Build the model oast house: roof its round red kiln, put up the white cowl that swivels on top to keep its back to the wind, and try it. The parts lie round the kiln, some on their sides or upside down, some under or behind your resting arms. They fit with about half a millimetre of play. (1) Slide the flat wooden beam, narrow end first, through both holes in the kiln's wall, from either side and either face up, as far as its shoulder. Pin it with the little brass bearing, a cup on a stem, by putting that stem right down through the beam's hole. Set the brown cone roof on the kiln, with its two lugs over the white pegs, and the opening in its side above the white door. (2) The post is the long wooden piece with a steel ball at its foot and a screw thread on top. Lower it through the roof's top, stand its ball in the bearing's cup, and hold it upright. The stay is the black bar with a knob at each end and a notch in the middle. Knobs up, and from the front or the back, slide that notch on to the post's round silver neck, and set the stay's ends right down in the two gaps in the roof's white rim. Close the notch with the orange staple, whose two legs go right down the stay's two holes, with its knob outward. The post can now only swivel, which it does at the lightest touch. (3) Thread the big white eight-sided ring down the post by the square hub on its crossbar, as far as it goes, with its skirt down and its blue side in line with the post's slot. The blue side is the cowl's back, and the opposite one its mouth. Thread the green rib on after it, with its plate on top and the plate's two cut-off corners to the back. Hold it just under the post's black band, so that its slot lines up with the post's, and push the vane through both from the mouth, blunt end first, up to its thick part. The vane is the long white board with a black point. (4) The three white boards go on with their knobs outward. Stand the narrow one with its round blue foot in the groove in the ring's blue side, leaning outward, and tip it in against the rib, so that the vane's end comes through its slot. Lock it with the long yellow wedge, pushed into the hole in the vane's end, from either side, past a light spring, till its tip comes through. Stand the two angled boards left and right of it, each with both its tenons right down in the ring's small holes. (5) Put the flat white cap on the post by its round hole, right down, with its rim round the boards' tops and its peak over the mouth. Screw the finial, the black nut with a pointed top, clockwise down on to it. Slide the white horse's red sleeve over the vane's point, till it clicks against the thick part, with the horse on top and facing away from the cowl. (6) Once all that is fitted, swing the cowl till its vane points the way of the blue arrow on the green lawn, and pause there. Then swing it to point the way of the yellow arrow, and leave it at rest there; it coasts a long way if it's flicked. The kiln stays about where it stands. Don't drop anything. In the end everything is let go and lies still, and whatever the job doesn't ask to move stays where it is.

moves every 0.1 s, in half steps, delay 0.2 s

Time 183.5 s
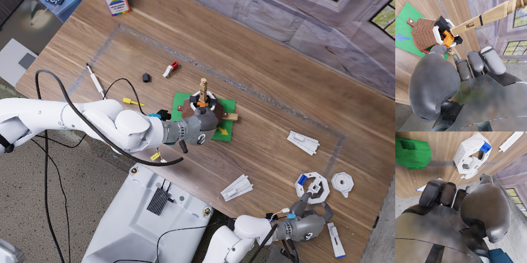C577 R597717242545564563419500558040e481688159 L501690304509571570599500487025e380653288

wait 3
R509526516
R515544526
R516552526
R513534515
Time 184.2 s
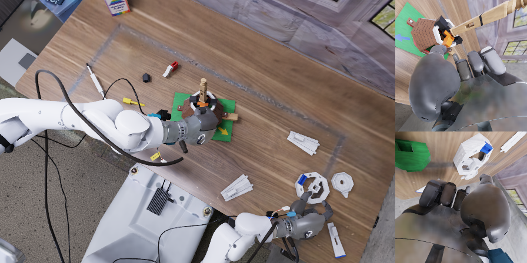C577 R598721245545564562419501558040e482688161 L501690304509571570599500487025e380653288

R513524513
R513520515
R513518515
R512516511
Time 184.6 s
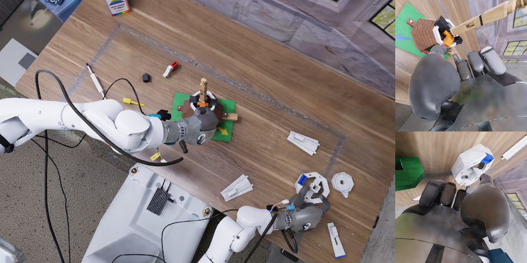C577 R600727249545564562419501558040e484689165 L501690304509571570599500487025e380653288

R510512509
R511510507
R507506504
R507506504
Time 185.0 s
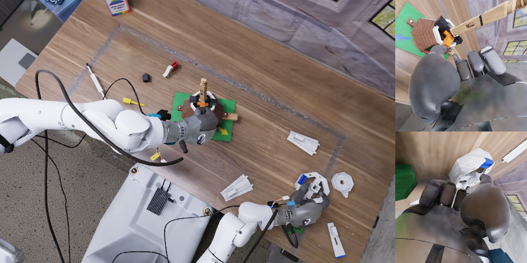C577 R602730251545564562419500558040e485689168 L501690304509571570599500487025e380653288

R509506504
R509506504
R508502502500500502460
R506500499500500502460
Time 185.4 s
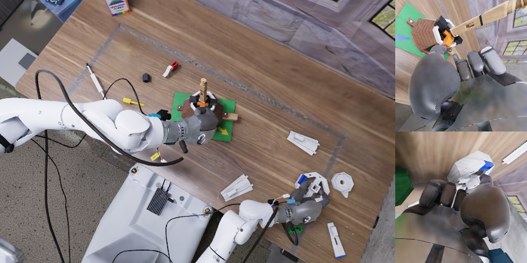C577 R602731252545564562419500558040e486689169 L501690304509571570599500487025e380653288

R505498497502500500480
R503498497502500500480
R503500497500500500480
R503498497
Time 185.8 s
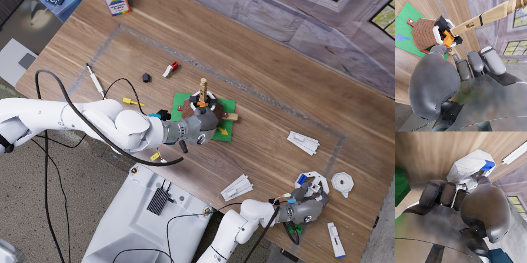C577 R603731253544564563419499558024e487688170 L501690304509571570599500487025e380653288

hold
hold
hold
hold
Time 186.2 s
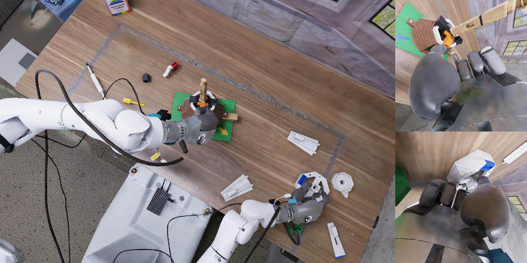C577 R603731252544564563419499558024e487688169 L501690304509571570599500487025e377653288

hold
R497468503502498499490 L469476474496498489500
R492436506504494499490 L438452447490498479500
R477414521513482499490 L426442440486498472500
R459410534518470500490 L429438451485498468500
R449416535518464500490 L434440464483496465500
R449416533516464500490 L440444474485496466500
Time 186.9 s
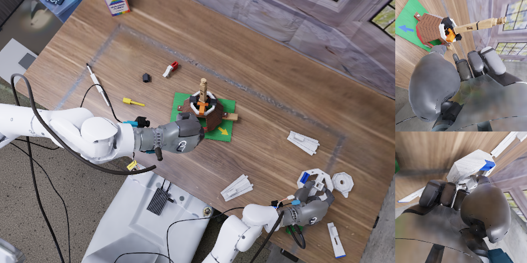C577 R599717256535559572412494548024e487688162 L490678294522574564597479489025e360652283

R452418532515464499490 L448448484485494468500
R451416534513464497490 L452450487485494468500
R451416536511464496490 L460452497485496468500
R449416535511464496490 L465458500484496470500e431440443
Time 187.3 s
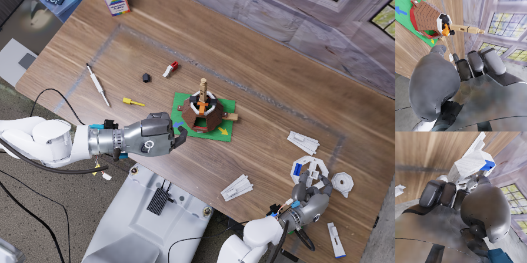C577 R588701264514551585403490522024e489686151 L481665290540572556589454496025e338643273

R456426531509468496490 L475468511485496474500e454472450
R463438528507472496490 L483474512487496476500
R467446525505476497490 L486478517488496481500
R463446526503474497490 L490478518488496481496e489542460
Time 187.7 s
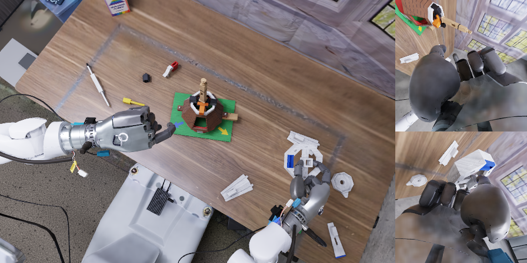C577 R578687271494545589400491498024e495684144 L476656290555567549577436503025e327636264

R463444528503474495490 L495476523488496479500e498574456
R462442530505474495490 L498472524487496475500
R460444532503476495490 L501474529487496476500
R460444532501476494490 L505478530487496478500
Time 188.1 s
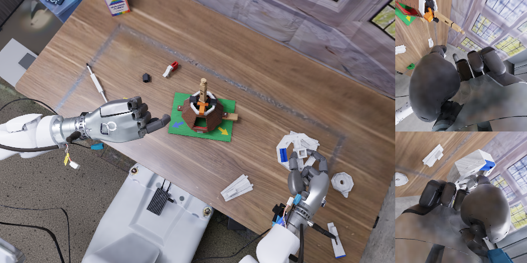C577 R570677277478543587403492479024e501681143 L476650294564562545566425509024e326642258

R457444535501474494490e548484507 L507478532489496477500e519550488
R477464521503484495490 L506486520493498486500e515538489
R475466521501486494490 L509488523491498486500
R463466528499480496490 L513482532490498481500
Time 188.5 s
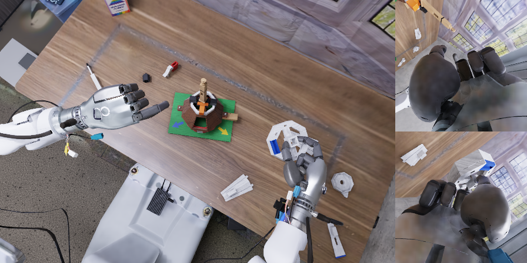C577 R562667283466543584407497464024e509679144 L477646299571556543555418516024e328650256

R452452538499476494490 L515480540488498479500
R467466527501484496490 L512486527493500486500
R465470527499484496490 L516488528493500484500
R454468532497480495490 L522484538490498481500
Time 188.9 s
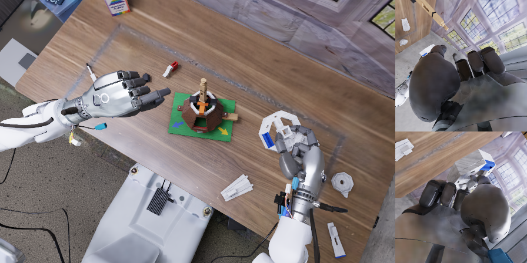C577 R555661288457545578412499452024e515677147 L479642305577549540544413521024e333656256

R446458539497478493490 L526484547487498478500
R465470527499484496490 L518486531491500484500
R461472528499484496490 L522490536493498486500
R453474534497482495490 L530488548492498482500
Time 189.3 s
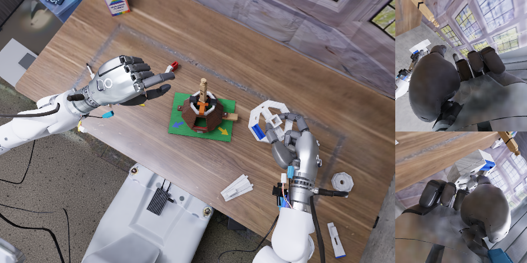C577 R546655293448548571419500441024e522675152 L483639313583541538532409527024e340662258

R442466540496480493490 L536484558488498479500
R463476528497486495490 L528490539491500486500
R460476530497486495490 L530494538494500488500
R451478536495484495490 L538494548493500486500
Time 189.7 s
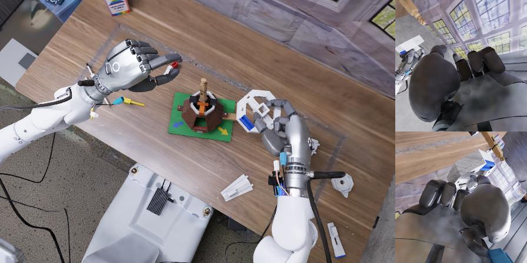C577 R536650300442552562427501431024e529671160 L489636323587532537520408533024e351668262

R439472541496482493490 L544496559491500484500
R458480529499488496490 L532496540494500488500
R458484529497488495490 L515500516
R449486535495486495490e530472546 L504500499
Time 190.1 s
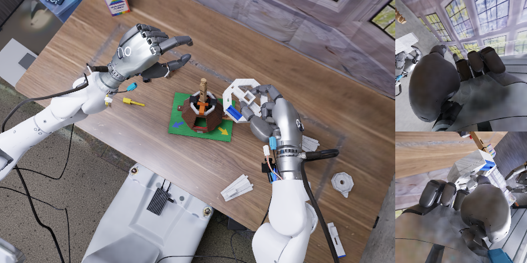C577 R527646305438556556434502425024e534668167 L494635331589527537512408537024e358670265

R437480541496482493490
R458486529497488495490
R459490527495490495490
R456494531495490495490
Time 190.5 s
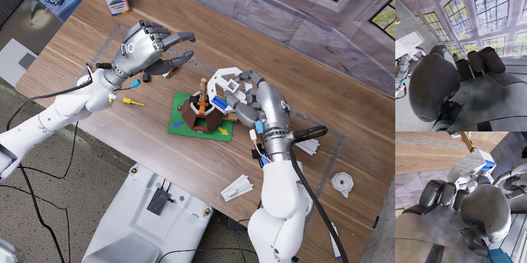C577 R517644311435560548442502419024e538664175 L495635332589526537512408537024e360671266

R452492530497490495490
R461496526497492497490
R466496521497494497490
R476502517
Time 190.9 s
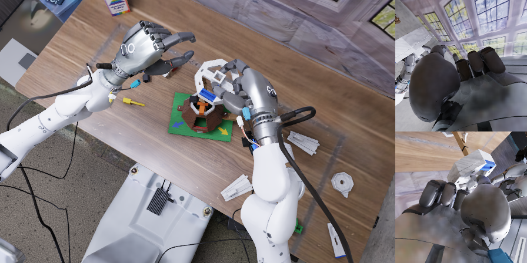C577 R509643316434563541447501415024e540661182 L495635331589526537512408537023e360671266

R480506514500496500490
R485510511
R490508510498498500490
R488506509
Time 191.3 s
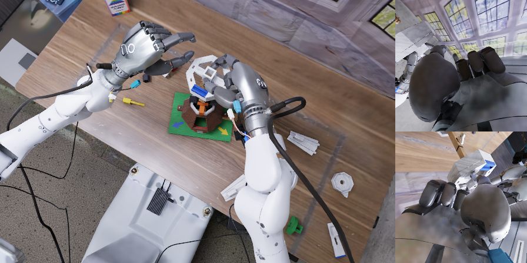C577 R505644318434564539449500414024e540660186 L495635331589526537512408537023e360671266

R488506509
R488508509500498500490
R492504506
R497500503
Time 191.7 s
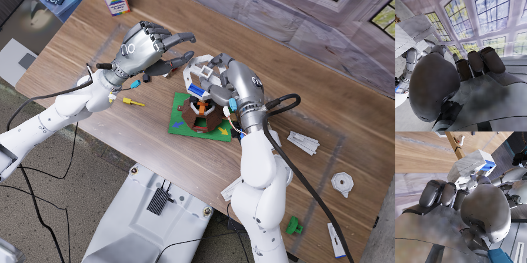C577 R503646320434565538450500414024e539660187 L495635331589526537512408537023e360671266

hold
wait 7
R500506502
R500512502
R500516500500500498490
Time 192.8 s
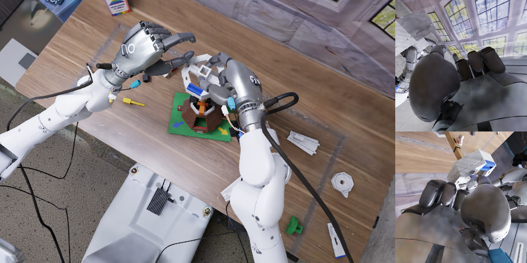C577 R503646320434565538450500413024e539661187 L495635331589526537512408537023e360671266

R498518500
R498520500
R500518498
R500520498500502500490
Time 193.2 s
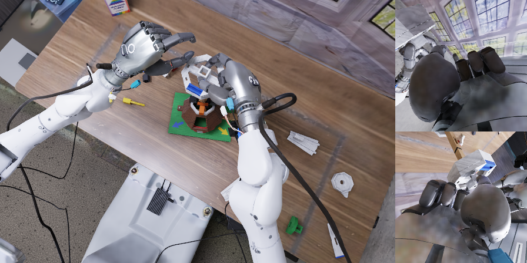C577 R502648321434565539450501413024e538661186 L495635331589526537512408537023e360671266

R502520499
R499516498
R499512498
R500510498
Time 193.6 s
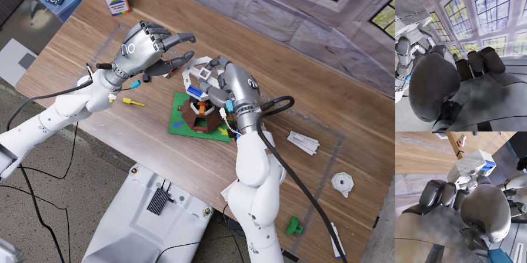C577 R502651321435565540449502414024e538663185 L495635331589526537512408537023e360671266

R500512498
R500512498
R500516498
R500518498
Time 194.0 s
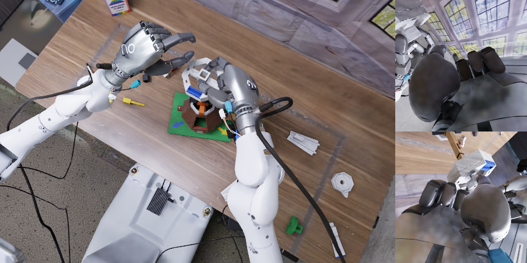C577 R502652321435565540449502414024e537663185 L495635331589526537512408537023e360671266

R500516498
R502516499
R502516499
R502518499
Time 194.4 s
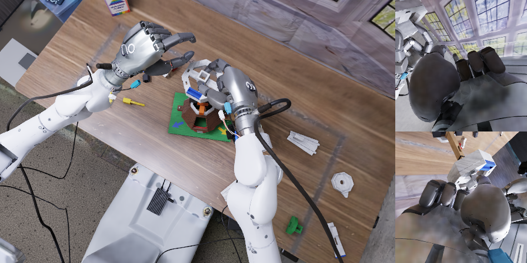C577 R502654321435565540449502414024e537664184 L495635331589526536512408537023e360671266

R500516498
R500516498
R500514498
R502514499
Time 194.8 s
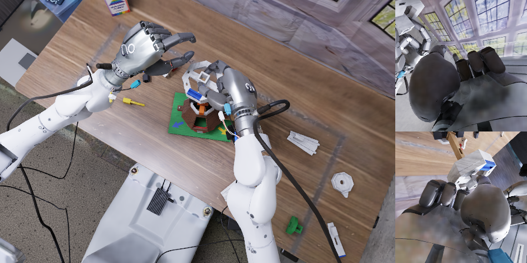C577 R502656321435565540449502414024e536664183 L495635331589526536512408537023e360671266

R502512499
R502512499
R500516498
R500520498
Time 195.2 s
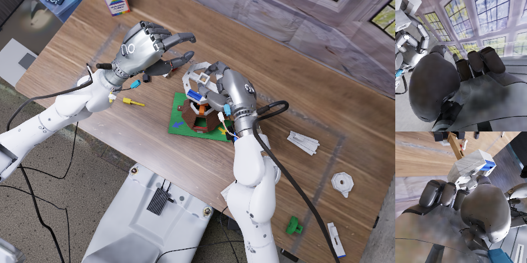C577 R502658321435565540449502414024e536665182 L495635331589526536512408537023e360671266

R500516498
R500516498
R502516499
R501518496
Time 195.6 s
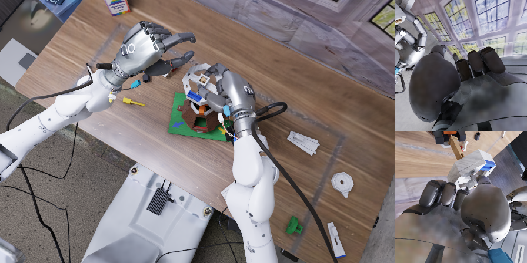C577 R502660321435565540449502414024e536666182 L495635331589526536512408537023e360671266

R501520496
R500520498
R502520499
R502518499
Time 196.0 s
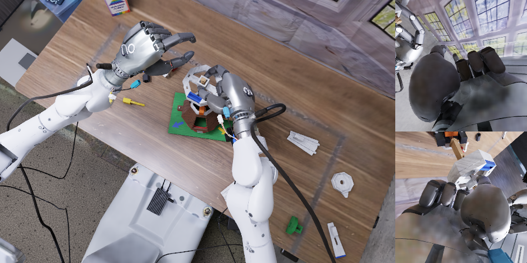C577 R502662321435565540449502414024e535666181 L495635331589526536512408537023e360671266

R500520498
R501518496
R501520496
R502520499
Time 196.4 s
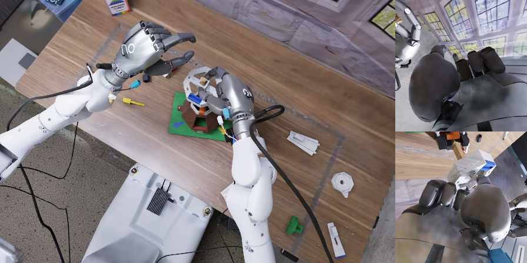C577 R502665321435565540449502414024e535667180 L495635331589526536512408537023e360671266

R500520498
R500518498
R500518498
R500518498
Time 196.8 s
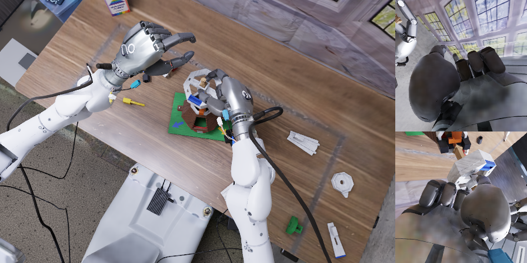C577 R502668321435565540449502414024e534667179 L495635331589526536512408537023e360671266

R501518496
R500518498
R500518498
R500520498
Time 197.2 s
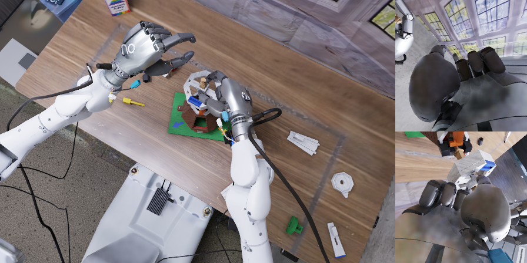C577 R503670321435565540449502414024e534668178 L495635331589526536512408537023e360671266

R500520498
R500518498
R499518498
R499518498
